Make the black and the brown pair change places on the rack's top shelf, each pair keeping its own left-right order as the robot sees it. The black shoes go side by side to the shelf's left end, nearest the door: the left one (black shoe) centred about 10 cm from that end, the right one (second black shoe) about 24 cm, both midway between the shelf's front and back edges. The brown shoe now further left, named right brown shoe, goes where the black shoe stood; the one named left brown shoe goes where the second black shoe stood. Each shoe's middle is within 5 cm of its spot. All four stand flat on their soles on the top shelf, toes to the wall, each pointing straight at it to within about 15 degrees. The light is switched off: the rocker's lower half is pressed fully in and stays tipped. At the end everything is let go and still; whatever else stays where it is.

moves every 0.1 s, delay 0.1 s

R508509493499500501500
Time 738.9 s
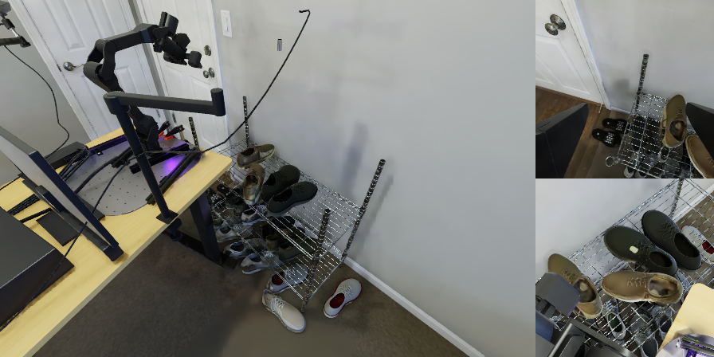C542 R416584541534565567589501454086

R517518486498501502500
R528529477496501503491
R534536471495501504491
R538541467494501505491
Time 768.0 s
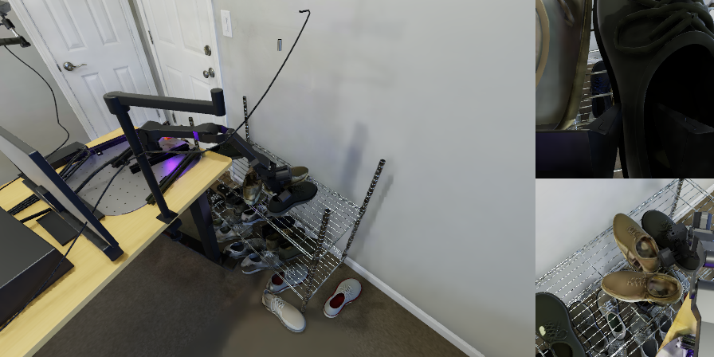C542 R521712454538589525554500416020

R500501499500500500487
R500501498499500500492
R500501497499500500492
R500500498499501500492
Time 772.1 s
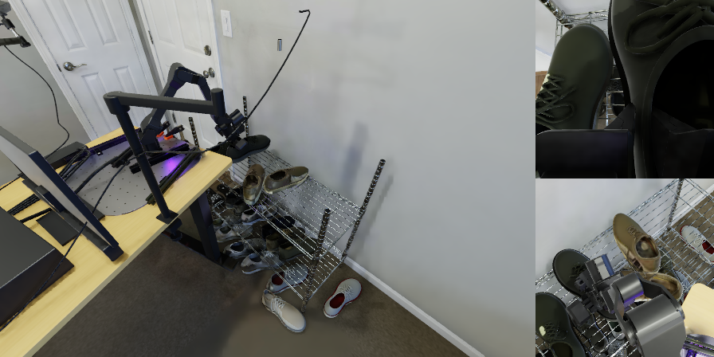C542 R459687526522588543569517430005

R498548505
R501547502
R501537501
R501528500
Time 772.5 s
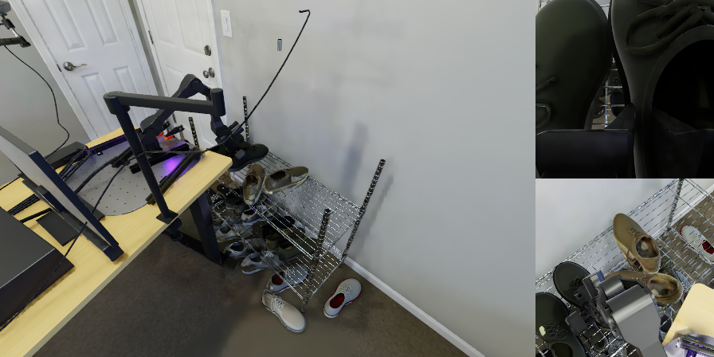C542 R458704527522588542569517430005

R501522500
R501520500
R500512501500500500522
R500503501500500500522
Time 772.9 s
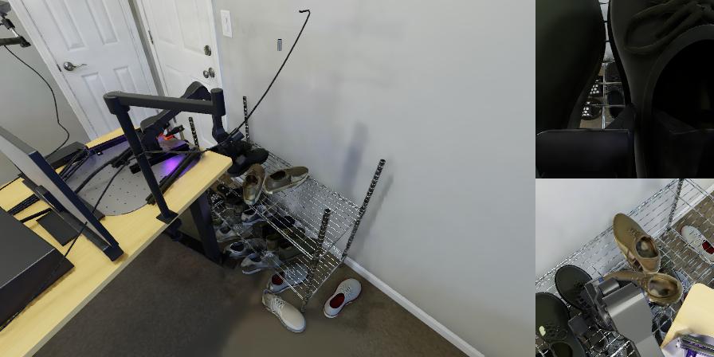C542 R458712527522588543569517430006

R500501500500500500518
R499502499
R500502498
R499502498
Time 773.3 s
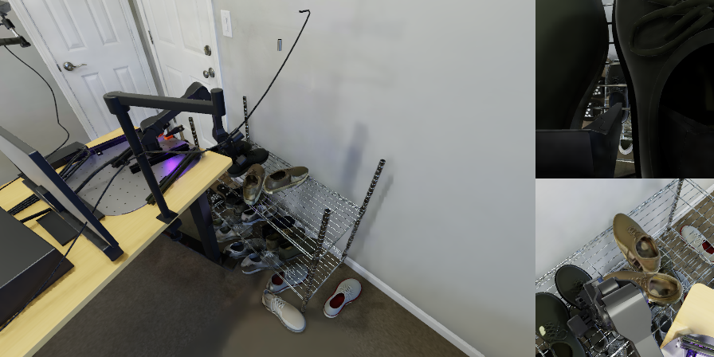C542 R458712528522587544570518430027

hold
R500501498
R499501498
R499501499
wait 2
R497489494
R494478488
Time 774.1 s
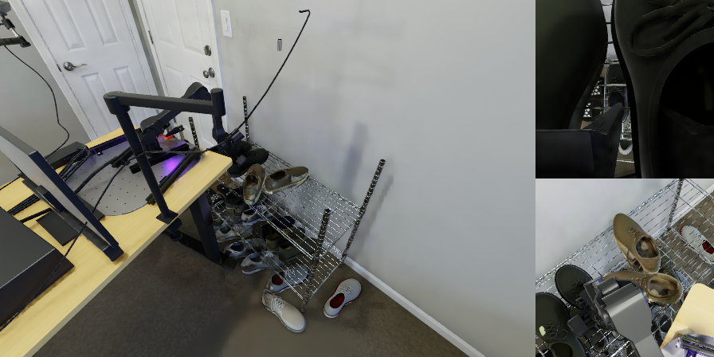C542 R458711527522587543569517430026

R491465481499499500500
R489458477
R498461466496491499500
R508467455492484497500
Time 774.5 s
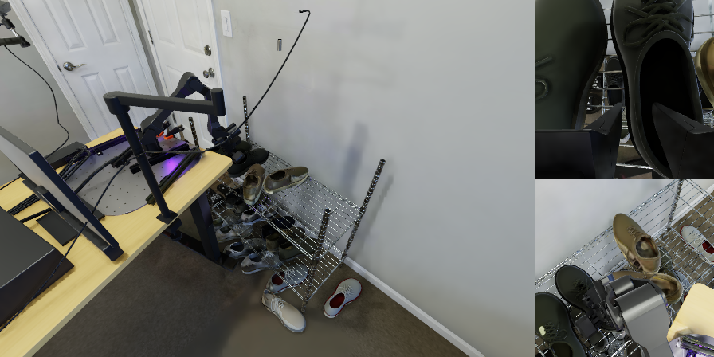C542 R456698518522588542570515431026

R516474448489478496500
R518480445488476497500
R522486444488475496500
R522492442487474496500
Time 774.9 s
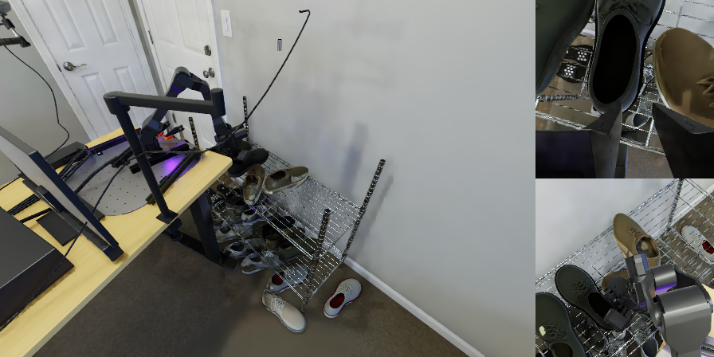C542 R462688494513594533590502457026

R521499444487475496500
R522503446488476496500
R516504458491482498500
R513502470493487498500
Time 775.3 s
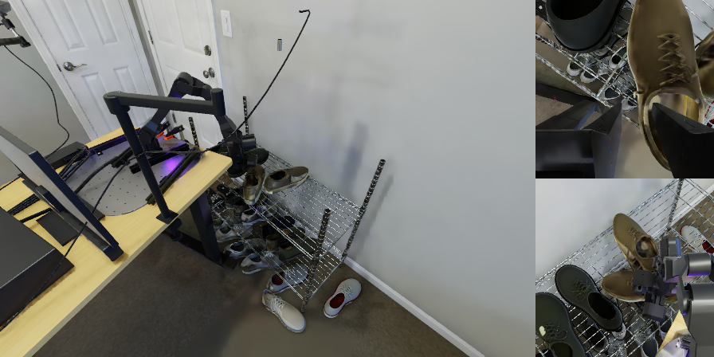C542 R470689473509597521599493489026

R506501487497494499500
R502500497
R501500501
R500500502
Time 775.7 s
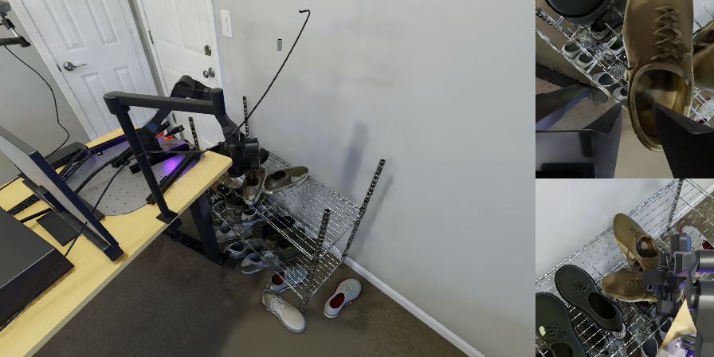C542 R472690469509598518599492494026

hold
R501499502
R501499501
hold
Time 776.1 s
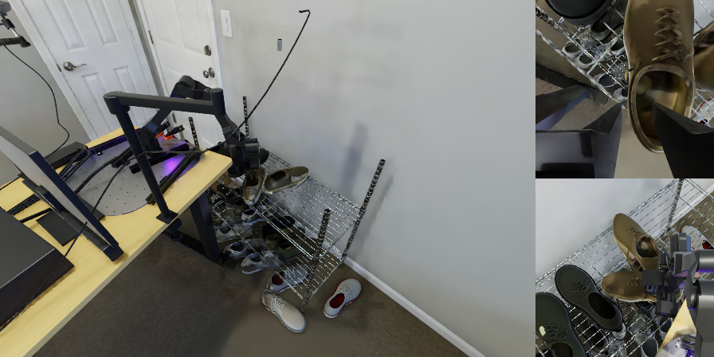C542 R472690469509598519600492494026

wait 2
R513501493503505499500
R527501487506510497500
R541505480509515496500
R546509478510517496500
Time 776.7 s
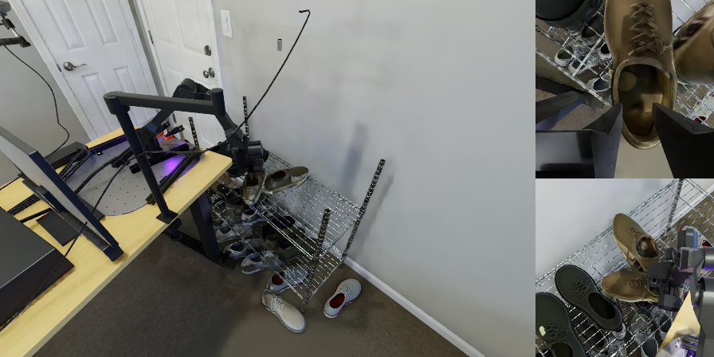C542 R479690466513596523598490484026

R534520489507512497500
R520529502503506499500
R509532510
R508528509
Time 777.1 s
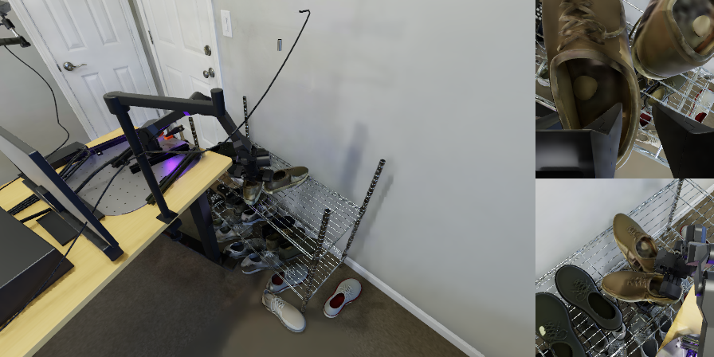C542 R491699464520594528595489470026

R507526507
R506526507
R504514504500500500473
R502504501500500499473
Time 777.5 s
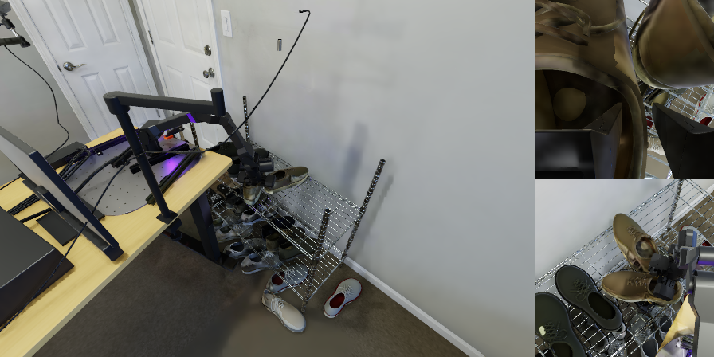C542 R493710467519594529595490470012

R500500500500500500488
R501500500500500500492
R501500499500500500493
R501500499500500500493
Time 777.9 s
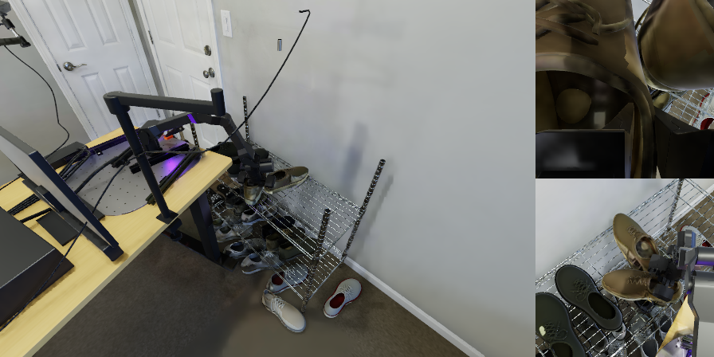C542 R493710467519594529595490470007

R501487499
R500474500500500499493
R500458500
R499450500500500498493
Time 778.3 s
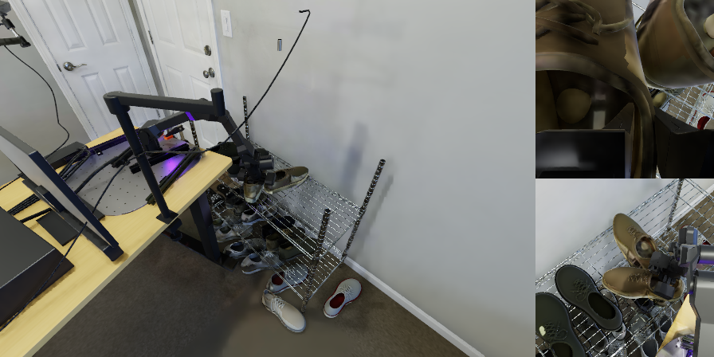C542 R493701466521594528594488469007

R500446500
R499447500
R499458501501499499493
R499468500
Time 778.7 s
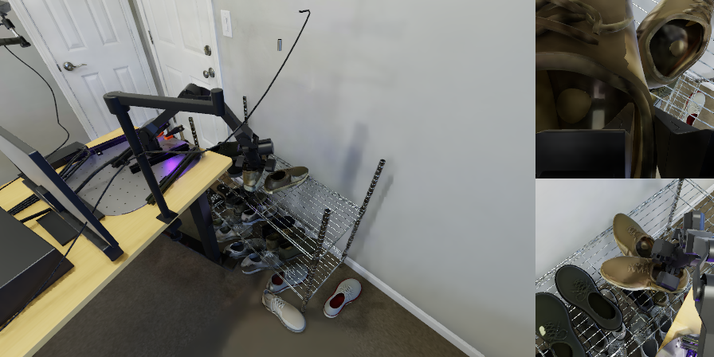C542 R493681466522593528594487469007

R500484500
R500495501
R500500501
hold
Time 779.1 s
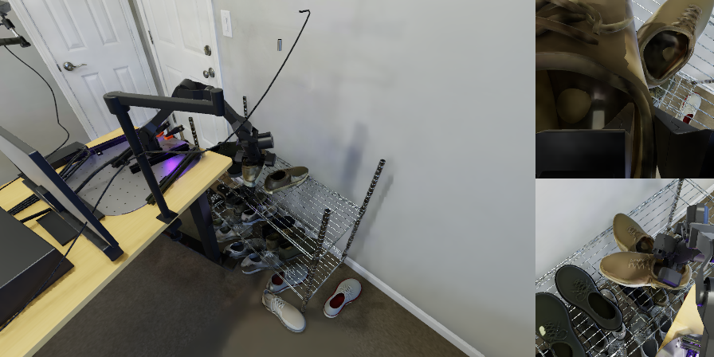C542 R493677466522593529594487470007

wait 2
R510498491500506499493
R520496481500512499493
R533494468500520498493
R541493460500525498493
R545493455500529497493
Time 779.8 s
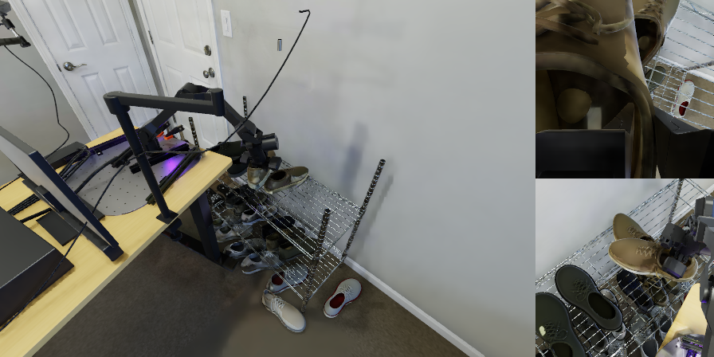C542 R503676458529593524587485452007

R546493454499529497493
R542505459499526497493
R538516463499523496493
R525533476499515496493
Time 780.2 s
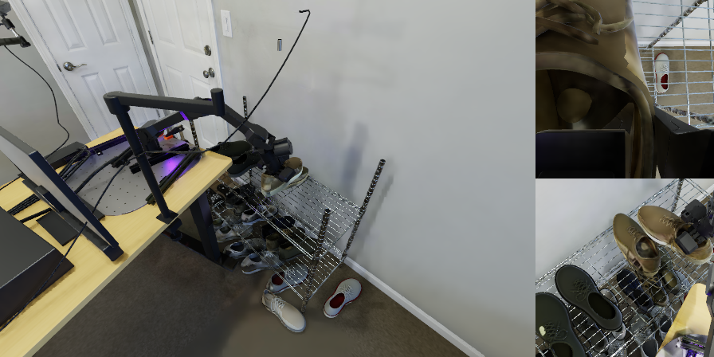C542 R522678439540591507559480422007

R514543486498508496493
R506548496498503496493
R503547499498501497493
R502536500
